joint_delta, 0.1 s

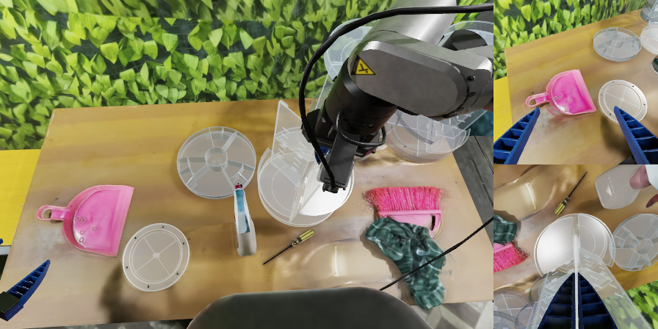R joints 47 -152 -74 -95 54 -79 -21, 390 -158 254, 2 6 -100, 36 93 6, 2. L joints 34 38 71 -130 -73 -82 -54, 242 407 213, 74 -34 -58, -41 -91 1, 102. Camera 128 5 754, 46 -3 -89, -6 -100 0

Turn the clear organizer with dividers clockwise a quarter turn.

R496497499501497498518498
